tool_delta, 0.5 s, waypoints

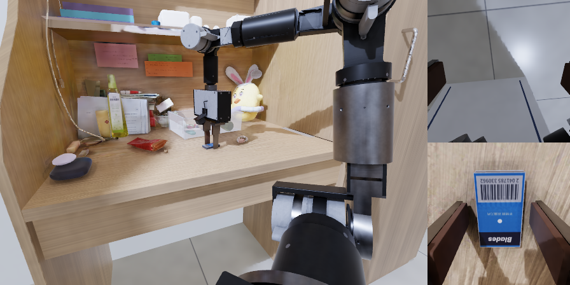R -9 200 623, 0 100 0, -55 0 83, 40. L -355 315 -153, -3 100 -5, 28 -4 -96, 74. Base. Head -62 17. Camera 215, 0 31 95, 100 1 0

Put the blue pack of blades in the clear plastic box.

R500500501500500500478 L500500500500500500500 B500500500 E501500
